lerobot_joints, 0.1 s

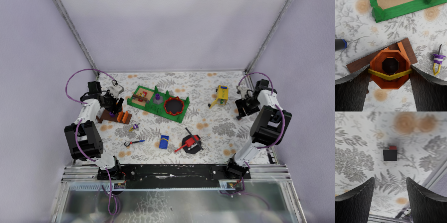R joints -23 104 76 -52 -10 -41, 323 -434 84, 24 9 -97, 34 -94 -1, 56. L joints 13 91 65 -35 29 44, 363 332 125, 53 -36 -77, -61 -79 -4, 63. Camera -170 14 965, 51 2 -86, 0 -100 -2
{"right_j1.pos": -22.6, "right_j2.pos": 104.1, "right_j3.pos": 76.4, "right_j4.pos": -52.0, "right_j5.pos": -9.8, "right_j6.pos": -40.9, "right_grip.pos": 63, "left_j1.pos": 13.0, "left_j2.pos": 91.1, "left_j3.pos": 64.7, "left_j4.pos": -35.5, "left_j5.pos": 28.7, "left_j6.pos": 43.8, "left_grip.pos": 70}

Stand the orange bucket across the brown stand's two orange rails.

{"right_j1.pos": -22.6, "right_j2.pos": 104.1, "right_j3.pos": 76.4, "right_j4.pos": -52.0, "right_j5.pos": -9.8, "right_j6.pos": -40.9, "right_grip.pos": 62, "left_j1.pos": 13.6, "left_j2.pos": 88.5, "left_j3.pos": 60.4, "left_j4.pos": -31.9, "left_j5.pos": 32.7, "left_j6.pos": 42.6, "left_grip.pos": 25}
